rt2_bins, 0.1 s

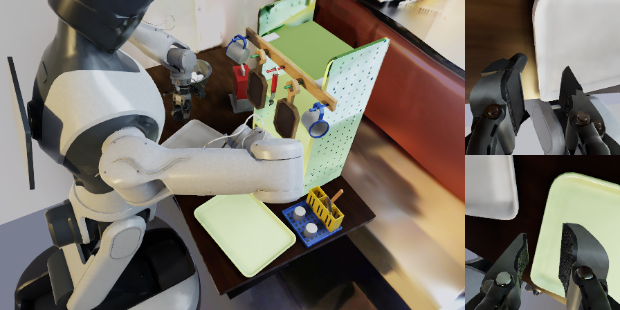R 322 -89 104, 4 33 -94, 37 -88 -29, 26. L 284 299 49, -22 -34 -91, 39 -89 24, 25. Camera -40 -735 1077, 31 57 -76, 88 -47 0

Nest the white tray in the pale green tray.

0 131 141 123 125 132 131 201 128 128 128 128 128 128 203
